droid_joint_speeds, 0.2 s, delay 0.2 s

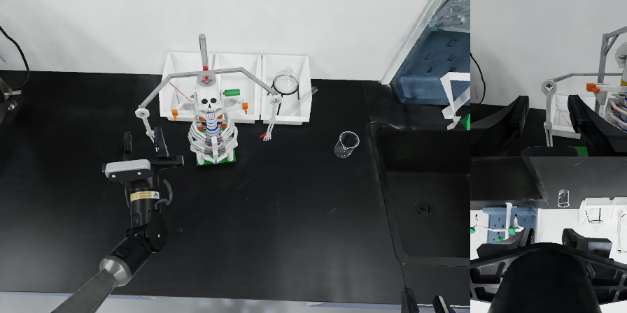R joints -12 34 -41 1 43 -2, 209 -331 268, 85 -15 -50, 15 99 -3, 33. L joints -24 107 -65 -42 -54 32, 512 198 279, 97 16 16, 16 -99 -1, 47. Camera 170 -13 839, 47 2 -88, 4 -100 0

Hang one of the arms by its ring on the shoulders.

[0.00, 0.00, 0.00, 0.00, 0.00, 0.00, 0.65, 0.05, 0.10, -0.18, 0.02, 0.09, 0.02, 0.53]
